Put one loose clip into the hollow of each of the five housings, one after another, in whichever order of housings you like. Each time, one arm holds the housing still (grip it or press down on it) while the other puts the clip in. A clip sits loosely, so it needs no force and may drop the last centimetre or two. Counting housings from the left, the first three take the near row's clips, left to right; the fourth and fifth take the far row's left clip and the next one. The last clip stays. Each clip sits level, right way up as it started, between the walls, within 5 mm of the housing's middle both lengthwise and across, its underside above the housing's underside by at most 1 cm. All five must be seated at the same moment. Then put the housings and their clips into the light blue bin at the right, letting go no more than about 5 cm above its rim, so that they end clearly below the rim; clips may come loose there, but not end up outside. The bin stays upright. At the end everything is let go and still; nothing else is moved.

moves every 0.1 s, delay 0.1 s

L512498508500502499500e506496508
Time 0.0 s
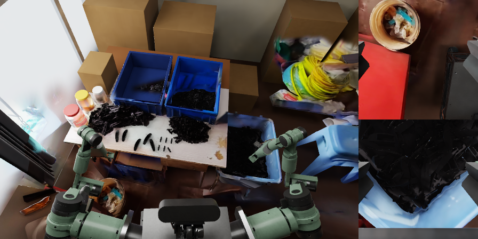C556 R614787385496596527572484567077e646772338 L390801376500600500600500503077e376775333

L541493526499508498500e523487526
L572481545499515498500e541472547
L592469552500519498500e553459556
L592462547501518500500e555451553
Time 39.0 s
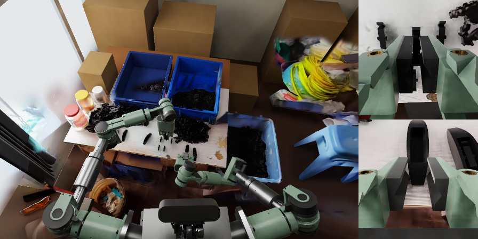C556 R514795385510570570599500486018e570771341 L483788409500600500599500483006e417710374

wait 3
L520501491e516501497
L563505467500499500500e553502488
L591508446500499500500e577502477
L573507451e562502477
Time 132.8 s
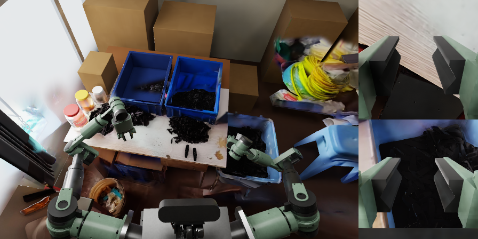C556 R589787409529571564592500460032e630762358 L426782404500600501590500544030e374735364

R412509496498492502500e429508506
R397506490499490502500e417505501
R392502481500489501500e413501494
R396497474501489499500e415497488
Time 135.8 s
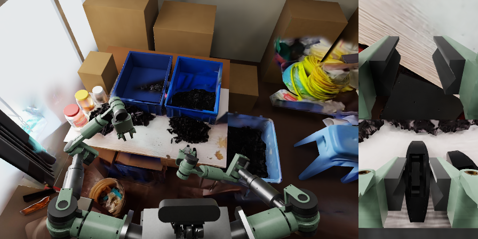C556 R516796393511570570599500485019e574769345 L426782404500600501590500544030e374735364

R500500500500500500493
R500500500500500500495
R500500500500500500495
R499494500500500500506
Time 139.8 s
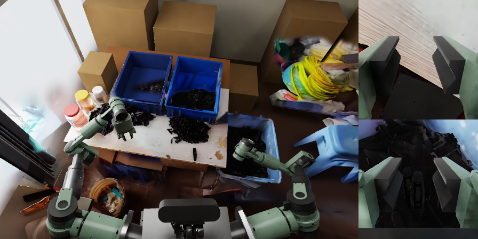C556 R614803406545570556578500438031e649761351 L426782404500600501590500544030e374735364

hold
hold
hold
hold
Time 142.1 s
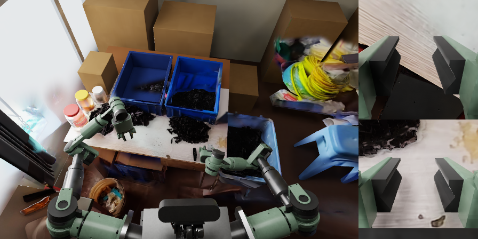C556 R540789392506571570600499492032e599762360 L426782404500600501590500544030e374735364

R470498489501493500500e481499496
R495499498
hold
hold
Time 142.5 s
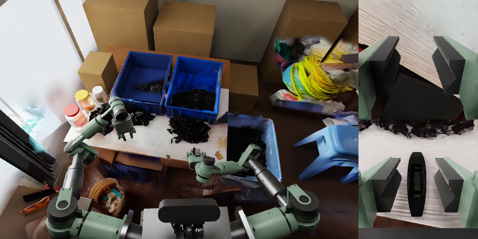C556 R527788387498571571600500503032e588763358 L426782404500600501590500544030e374735364

hold
R500503501
R500507501
R500508501e504514488
R501507501e504516486
R501508500
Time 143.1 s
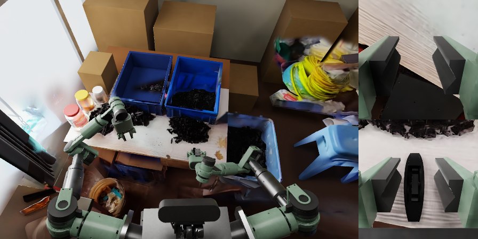C556 R527790389499570571600499503032e589765356 L426782404500600501590500544030e374735364

R500509500
R500509500
R500509499e503513487
R500507499e502514486
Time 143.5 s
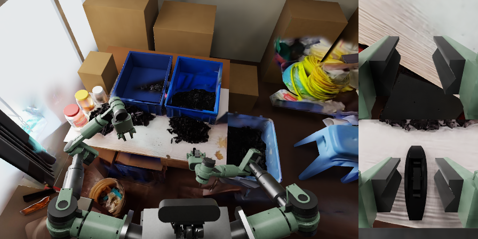C556 R527794389499570571600499503032e590768353 L426782404500600501590500544030e374735364

R501505499
R500502500500500501495
R500501500500500500495
R500501500499500500495
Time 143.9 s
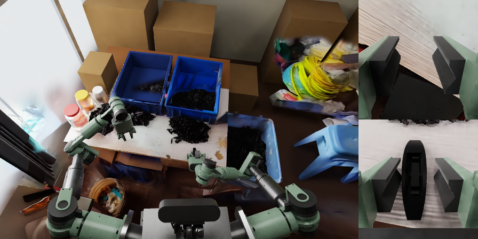C556 R527795388498570571600499503030e591771350 L426782404500600501590500544030e374735364

R500500500500500500493
R500500500500500500493
R500500500500500500493
R500500500500500500493
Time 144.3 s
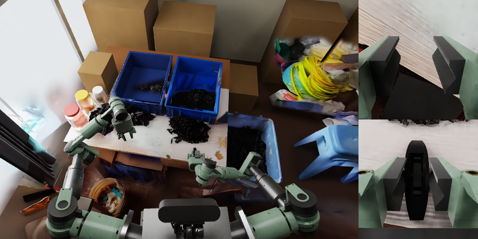C556 R527795388498570571600500503020e591771350 L426782404500600501590500544030e374735364

R500500500500500500493
R500500500500500500493
R500500500500500500495
R500500500500500500495
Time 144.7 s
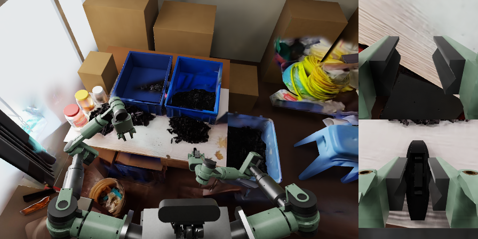C556 R527795388498570571600500503018e591771350 L426782404500600501590500544030e374735364

R500494500500500500506
R499489500
R499488499e492500498
R499486499e492501497
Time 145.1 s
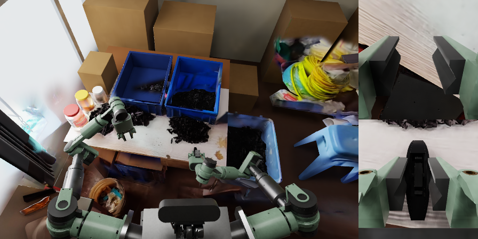C556 R527793388499570571600499503018e590770351 L426782404500600501590500544030e374735364

R499487499
R499487500
R499492500
hold
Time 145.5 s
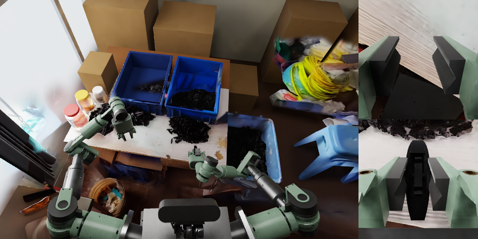C556 R527788388499571571600499502018e587769351 L426782404500600501590500544030e374735364

hold
hold
R513501506499502500500e510500503
R544504519499508500500e535498510
R580505531499514500500e563495516
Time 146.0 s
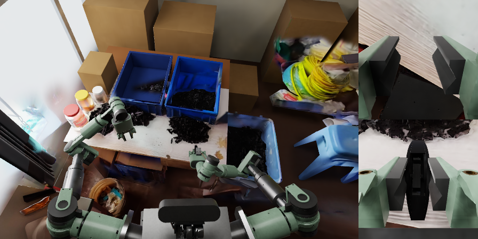C556 R531787390500571570600500500018e592768352 L426782404500600501590500544030e374735364

R604502533499518500500e582490515
R610497527501519500500e586485509
R595494517501515499500e574484502
R563494509501509498500e548488499
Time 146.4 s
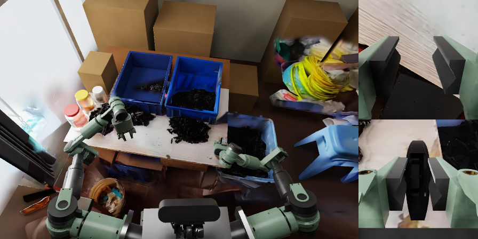C556 R572787403517571568597500475018e620764358 L426782404500600501590500544030e374735364

R525497503501504499500e519495499
R505500500
R500500500
hold
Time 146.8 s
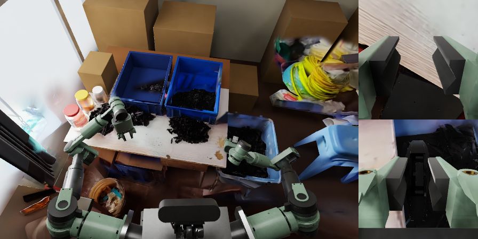C556 R584786405523570568595499469018e632762358 L426782404500600501590500544030e374735364

hold
R517511507500503500500e517502492
R557535520499511501500e554503473
R592550524499516500500e578500458
R581540515500512499500e563496463
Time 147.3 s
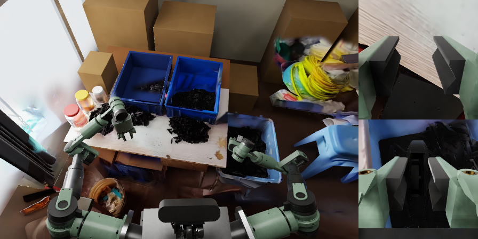C556 R599795411528571565592501460018e643762353 L426782404500600501590500544030e374735364

R538517504500505499500e527497483
R508503500
hold
hold
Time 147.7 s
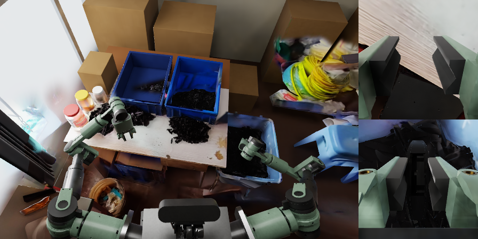C556 R615803413534571562588499452018e658761344 L426782404500600501590500544030e374735364

hold
R499500500500500500516
R499500500500500500516
R500500500500500500513
hold
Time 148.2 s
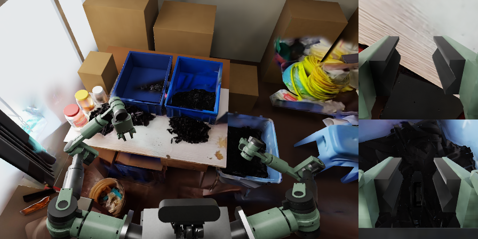C556 R615803413534571562588499452031e658761344 L426782404500600501590500544030e374735364

hold
hold
hold
R500496500
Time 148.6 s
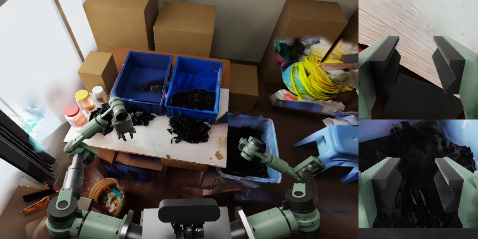C556 R615803413534571562588499452032e658761344 L426782404500600501590500544030e374735364

R500491500
R500489501
R500489501
R500489500
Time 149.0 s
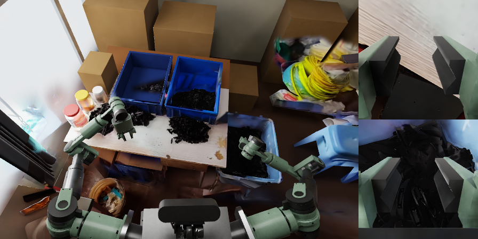C556 R614800413534571562588500453032e657760346 L426782404500600501590500544030e374735364

R499490500
R499490501
R500489501
R500493500
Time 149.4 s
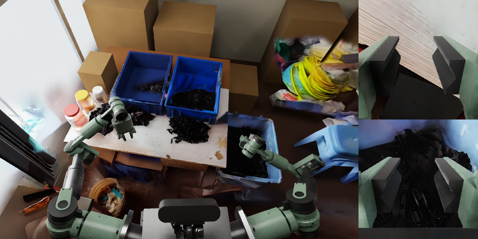C556 R614796413534571562588500453032e656759348 L426782404500600501590500544030e374735364

hold
hold
hold
hold
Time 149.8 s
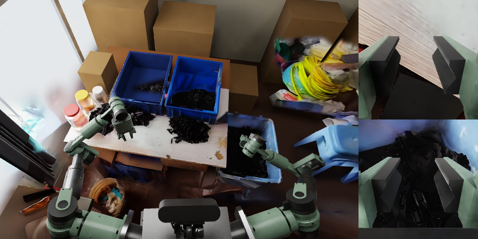C556 R614794413534571562588500453032e656759348 L426782404500600501590500544030e374735364

hold
hold
hold
hold
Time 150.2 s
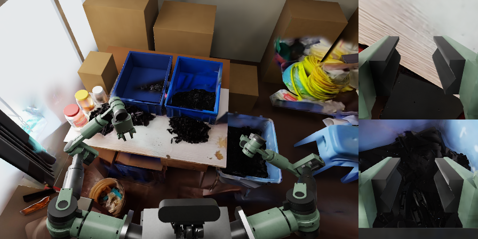C556 R614794413534571562588500453032e656759348 L426782404500600501590500544030e374735364

hold
hold
hold
hold
